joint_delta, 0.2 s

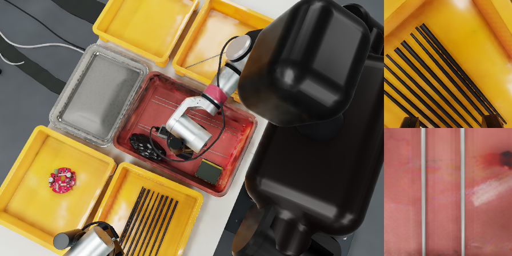R joints -64 -12 68 -74 -39 80 -15, 257 40 15, 1 0 -100, 3 -100 0, 33. L joints -31 77 -20 -95 73 79 13, 326 412 154, 0 0 -100, 83 -56 0, 44. Camera 166 204 1104, 9 -20 -97, -91 -42 0

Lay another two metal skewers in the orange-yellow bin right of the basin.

R500502499505496499496489 L500500500500500500500501
